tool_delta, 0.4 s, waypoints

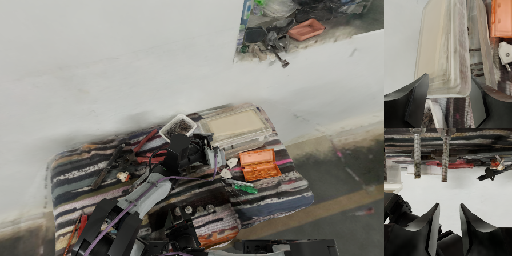R -62 754 69, -24 73 64, -94 -1 -34, 28. L 68 742 308, 83 29 47, 23 59 -77, 55. Camera 875, -1 90 44, 100 1 0

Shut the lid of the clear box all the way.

R500500500500500500501 L496506488508498521499
